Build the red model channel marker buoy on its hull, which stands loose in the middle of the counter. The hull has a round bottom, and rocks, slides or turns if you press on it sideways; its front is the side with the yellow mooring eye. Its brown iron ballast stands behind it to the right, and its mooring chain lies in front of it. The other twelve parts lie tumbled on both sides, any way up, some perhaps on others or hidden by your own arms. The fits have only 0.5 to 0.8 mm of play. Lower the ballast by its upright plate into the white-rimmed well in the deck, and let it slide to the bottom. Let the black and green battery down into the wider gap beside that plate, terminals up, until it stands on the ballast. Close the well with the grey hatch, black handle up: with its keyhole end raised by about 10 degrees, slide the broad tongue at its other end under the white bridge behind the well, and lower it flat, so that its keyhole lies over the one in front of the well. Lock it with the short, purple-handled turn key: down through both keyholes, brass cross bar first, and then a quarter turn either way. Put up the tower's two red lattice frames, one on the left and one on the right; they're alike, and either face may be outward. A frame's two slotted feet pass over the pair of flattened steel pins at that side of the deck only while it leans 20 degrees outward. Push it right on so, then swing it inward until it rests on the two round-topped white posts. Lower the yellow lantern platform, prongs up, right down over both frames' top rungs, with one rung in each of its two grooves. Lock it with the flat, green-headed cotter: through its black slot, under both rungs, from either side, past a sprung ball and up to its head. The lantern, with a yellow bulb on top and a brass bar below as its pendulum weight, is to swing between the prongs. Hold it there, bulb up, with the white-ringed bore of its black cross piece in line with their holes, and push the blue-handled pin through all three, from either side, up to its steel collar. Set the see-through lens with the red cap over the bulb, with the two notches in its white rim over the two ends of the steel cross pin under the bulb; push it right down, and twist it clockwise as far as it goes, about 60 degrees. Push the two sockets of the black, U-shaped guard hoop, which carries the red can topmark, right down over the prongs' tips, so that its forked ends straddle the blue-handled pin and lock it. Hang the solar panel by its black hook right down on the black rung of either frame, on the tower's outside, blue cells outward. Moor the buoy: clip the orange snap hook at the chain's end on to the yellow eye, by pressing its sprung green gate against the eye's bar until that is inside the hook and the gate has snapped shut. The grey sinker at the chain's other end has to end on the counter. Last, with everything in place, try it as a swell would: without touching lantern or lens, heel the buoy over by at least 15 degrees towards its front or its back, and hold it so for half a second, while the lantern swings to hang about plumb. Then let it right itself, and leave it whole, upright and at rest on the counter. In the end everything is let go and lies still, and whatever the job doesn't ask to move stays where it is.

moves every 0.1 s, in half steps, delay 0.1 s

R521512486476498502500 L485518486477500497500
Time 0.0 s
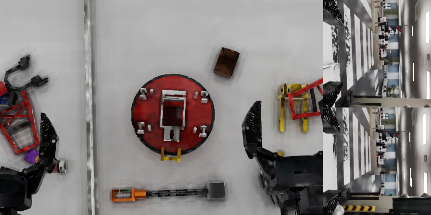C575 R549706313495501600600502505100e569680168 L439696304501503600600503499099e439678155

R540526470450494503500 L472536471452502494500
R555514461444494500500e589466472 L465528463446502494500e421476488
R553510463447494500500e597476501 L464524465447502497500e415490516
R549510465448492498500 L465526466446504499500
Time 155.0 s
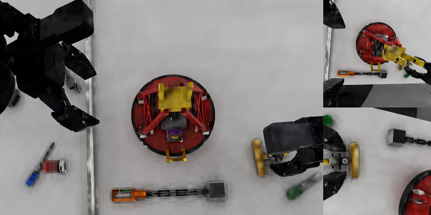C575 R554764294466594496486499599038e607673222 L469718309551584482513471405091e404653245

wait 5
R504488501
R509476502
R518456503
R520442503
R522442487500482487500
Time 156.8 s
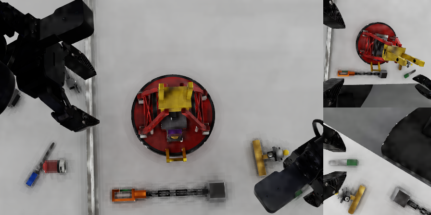C575 R563749277505599486445514582038e616664224 L469718309551584482513471405091e404653245

hold
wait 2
R495528494503502502500
R491556483507502508500
R494558475504502505500
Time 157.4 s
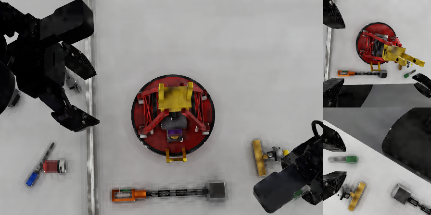C575 R562753277501600490445509583038e615664223 L469718309551584482513471405091e404653245

R499556479
R498560486500502503500
R500542487
R503528490
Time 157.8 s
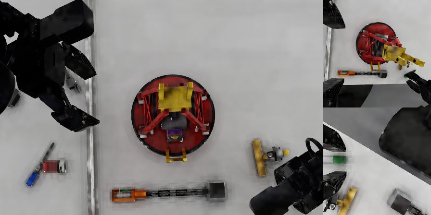C575 R562763274500600491445508583038e614667220 L469718309551584482513471405091e404653245

R498526496
R499518494
R500506497
R500502500500500500462
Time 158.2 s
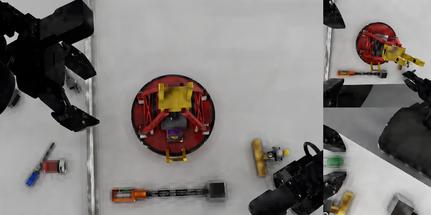C575 R562766274500600491445508583038e613668220 L469718309551584482513471405091e404653245

R500502500500500500462
R500500500500500500472
R500500500500500500483
R500500500500500500483
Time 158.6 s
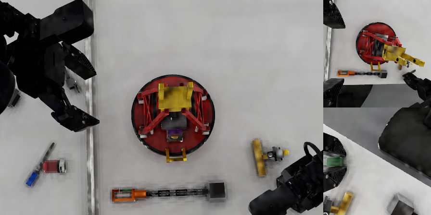C575 R562767274500600491445508583018e613668220 L469718309551584482513471405091e404653245

R500500500500500500483
R500490500
R500478500
R502454501
R503436500
R500456503
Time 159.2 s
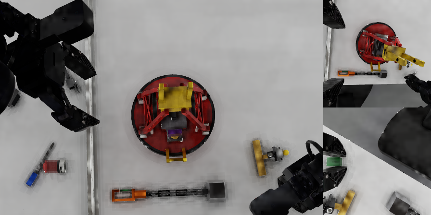C575 R561759274500600490445508583018e615666220 L469718309551584482513471405091e404653245

R500486500
hold
hold
hold
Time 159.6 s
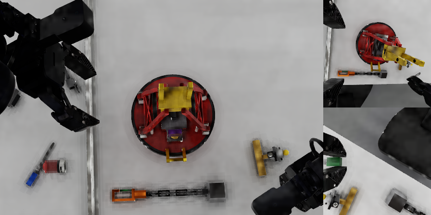C575 R561757274500600491445508583018e616664220 L469718309551584482513471405091e404653245

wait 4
R499490504500472500490 L544474505515502486460
R496480509502446501490 L589448512533504473460
R496472525503436502490 L608454507542506464460
R493470530503436502490 L602474505543506463460
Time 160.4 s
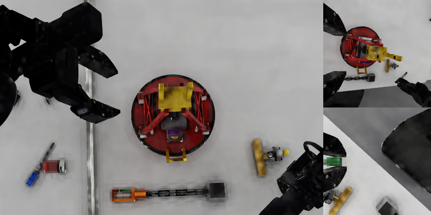C575 R560754274501600491422507562018e617662224 L484710312563577497508490401054e404657241

R489466542503436502490 L556494495523504477470
R485464546502436501490 L518500493503502492480
R479462554503436502490 L503498500501500498491
R475462556502436504490
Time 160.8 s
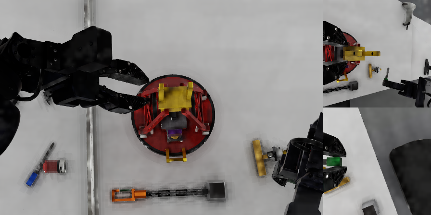C575 R557747281504600492402505519018e614659235 L490710312570571504506499400025e403662236

R472460559502438504490
R469460564503438502490
R468460566503436502490
R466460565503436502490
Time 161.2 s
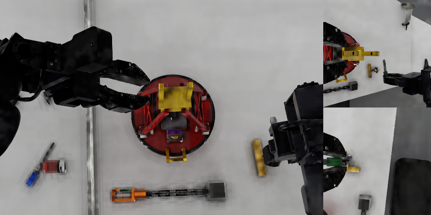C575 R551740292504600495404502472018e604657250 L491709312571571504506499400024e403662235

R468460566503436502490
R464460563503436502490
R464462561502436501490
R460464555500438503490e463396575
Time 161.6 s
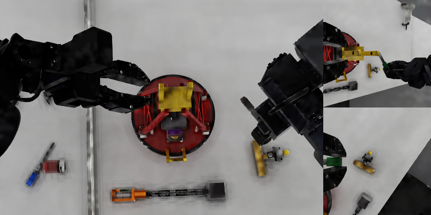C575 R544733302503600497425500434018e592650264 L491709312571571504506500400024e403662235

R469462557503428500490e474380568
R465458559503416500490e472368559
R463458555504406501490e476362552
R464458551503398500490e475360543
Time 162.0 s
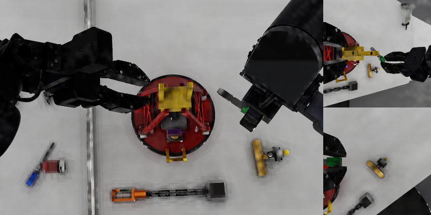C575 R537730309500600500449500414018e588635272 L491709312571571504506500400024e403662235

R468462536502392497490e479372531
R477470520501392496490e484390521
R498484503499430492490e492432511
R517496498499480492490
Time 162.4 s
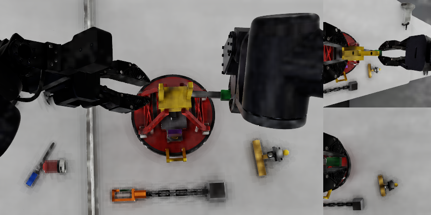C575 R532725314500600501505501400018e585619277 L491709312571571504506500400024e403662235

hold
R498496503
R498496503
R498498503
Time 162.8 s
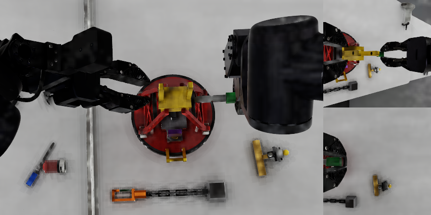C575 R532725314501600500506500400018e585617277 L491709312571571504506500400024e404662235

hold
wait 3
L516512502
L528524503499498502500
L532526501
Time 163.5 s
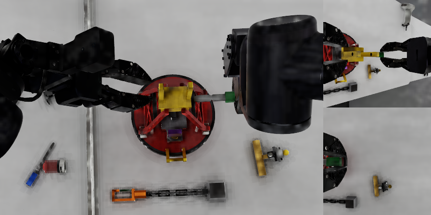C575 R532725314501600501506501400018e585617277 L493711312571571504507500400024e405663236

L519516502
L514514501
L513514502
L516516499
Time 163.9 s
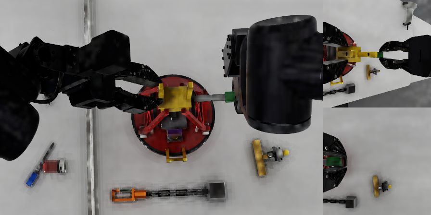C575 R532725314501600501506501400018e585617277 L497714313570571504507499400024e408664237

L510512500
L508510499
L510510500
L513512500
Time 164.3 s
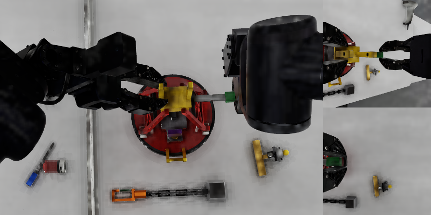C575 R532725314501600501506501400018e585617277 L498716313570571504507499400024e409665237

L513512500
L507510500
L506506499499500502476
L503502500499500502476
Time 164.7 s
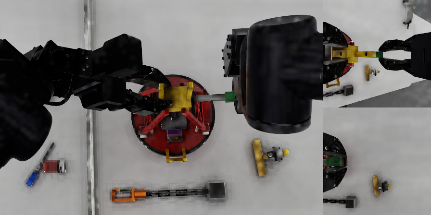C575 R532725314501600501506501400018e585617277 L500718313570571504507499400016e410666238

L503500500500502500484
L502500501500502500489
L502500501500500500489
L502500501500500500489
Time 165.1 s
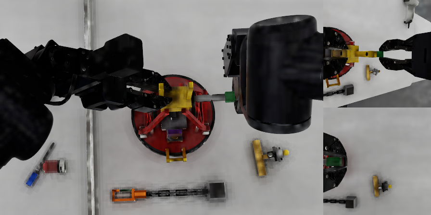C575 R532725314501600501506501400018e585617277 L500718313570571504507499400012e411666238

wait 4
R496500499
R488500499500500503490
R488500499
R491502498
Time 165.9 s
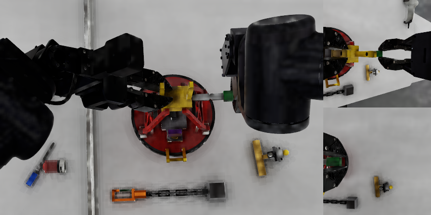C575 R531725315500600501506501400018e584617277 L500718313570571504507499400012e411666238

R492502497
R490502497
R490502497
R490502497
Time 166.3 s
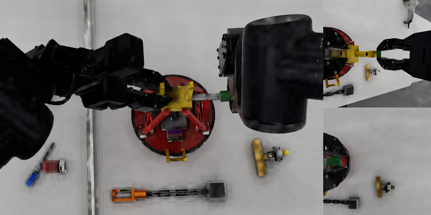C575 R529725315500600501506501400018e583618277 L500718313570571504507499400012e411666238

R488502496
R485502496
R484502498
R486502499
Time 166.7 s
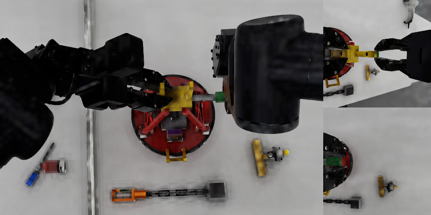C575 R527725314500600501506501400018e582618278 L500718313570571504507499400012e411666238

R486502499
R481502498
R484500498
R487500498
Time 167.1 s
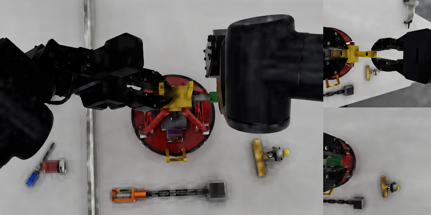C575 R525725314500600501506501400018e579619278 L500718313570571504507499400012e411666238

R484500498
R484500498
R480500497
R481500498
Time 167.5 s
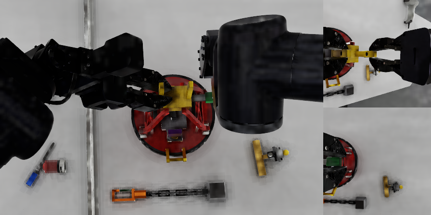C575 R523725314500600501506501400018e578619279 L500718313570571504507499400012e411666238

R481500498
R480500497
R482500497
R484500498
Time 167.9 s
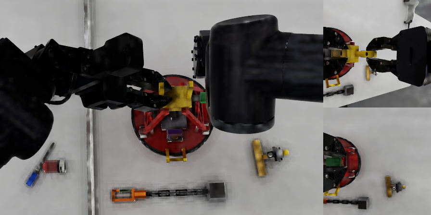C575 R521725314501600501506501400018e576620279 L500718313570571504507499400012e411666238

R480500497
R478500499
R483500499
R484500498
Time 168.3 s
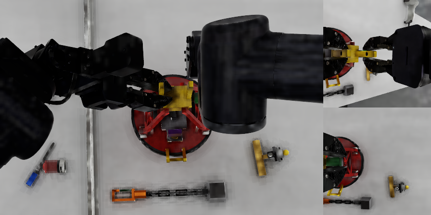C575 R517725314500600501506501400018e573620280 L500718313570571504507499400012e411666238

R484500498
R484500498
R488500499
R491500498
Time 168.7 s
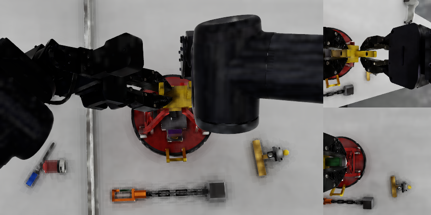C575 R516725313500600501506501400018e572620280 L500718313570571504507499400012e411665238

R494500498
R494500498
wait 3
R497500500500500503514 L497496498500500500514
R497500500500500503508 L494494495500500500508
R500500500500500500506 L495494496500500500506
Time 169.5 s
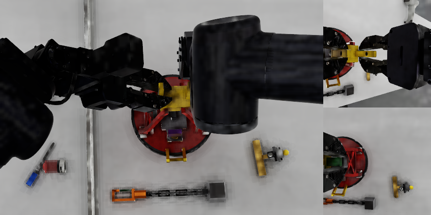C575 R514725313498600501506501400025e572621280 L500718312570571504506499400019e411665238

R508502499 L496498499
R506502499
hold
hold
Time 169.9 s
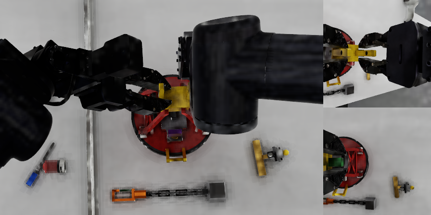C575 R515725313499600501506501400025e572619280 L499717312570571504507499400020e409665238

R503476500 L483482499
R503452500 L467466497
R499424504 L449448501
R499408504 L442436501
R498400506 L450454503527508508500
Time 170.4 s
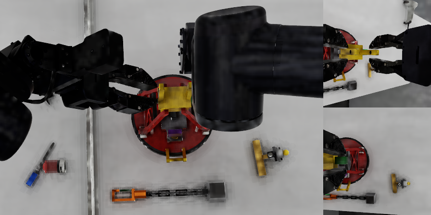C575 R515713312500600500506500400025e574613280 L490709311570571503507498400020e403662235

R498400506 L464478501551516516500
R498440506 L472502481554524518505
R498478506 L465512476553526520506
L458522473550530520507
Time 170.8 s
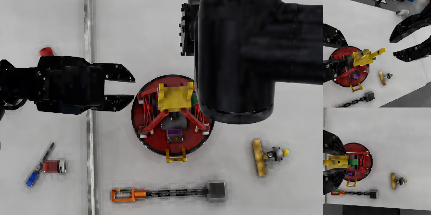C575 R515700313499600501506501400025e575605279 L482707312562575523491537407023e393657226

L453528469547532523505
Re498486499 L444538468545536524506
Re497486498 L442542464540540523500
R501496506 L432552464535540527506
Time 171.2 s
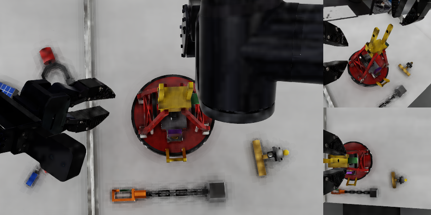C575 R515700313499600501506501400025e575604279 L471712306557575534461561432030e384650217

L431556462534542528500
L431558462528546529500
L428560463524548531500
L429558468520548533500
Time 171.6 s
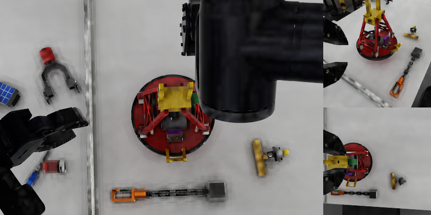C575 R515700313499600501506501400025e575604279 L457724298553578533429562466033e380645214

L430558467515548534500
L437556470509548534500
L441556472505550536500
L451550475501550536500
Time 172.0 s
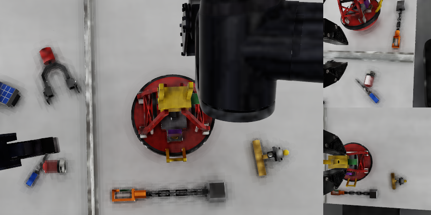C575 R515700313499600501506501400025e575603279 L443737291541589522409542501033e381644217

L453546479497546538500
L464542485491544541500e538526556
L468538486487544543500e549530567
Re496490499 L482530494483542542500
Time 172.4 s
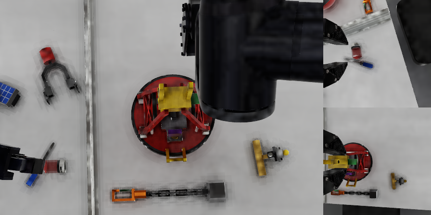C575 R515700313499600501506501400025e575603279 L435746286517598506406515531033e388648228

Re496488499 L484526498481538545500
L496514502488520526500
L498502503497504508500
L492500501e496490505
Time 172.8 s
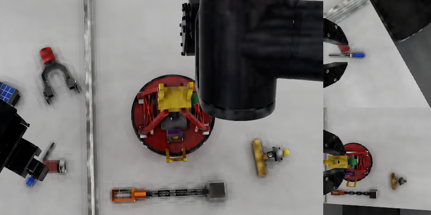C575 R515700313499600501506501400025e574602279 L433750285498600496411500546033e397651240

Le496490505
L496498502
hold
hold
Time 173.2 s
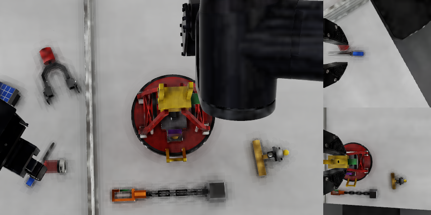C575 R515700313499600501506501400025e574602279 L433749286498600496411500546033e397650240

hold
hold
hold
hold
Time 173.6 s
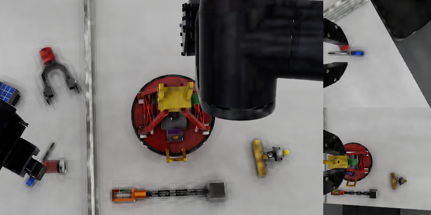C575 R515700313499600501506501400025e574602279 L433749286497600496411500546033e397650240

hold
L496528492
L492558484
L494560475
L499560479
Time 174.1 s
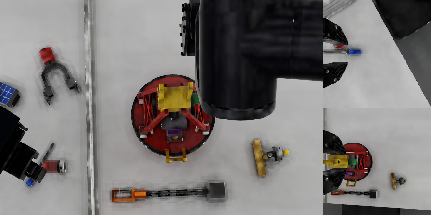C575 R515700313499600501506501400025e574602279 L431757284497600496411499545033e398652239

L500562487e513512502
L500544487e509506504
L496526495
L500524503
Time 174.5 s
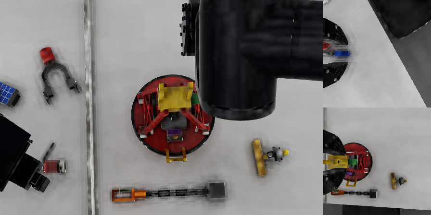C575 R515700313499600501506501400025e574602279 L431766282498600496411500545033e399654239

L501518498
L501508496
L501502498500500497467
L501502498500500497467
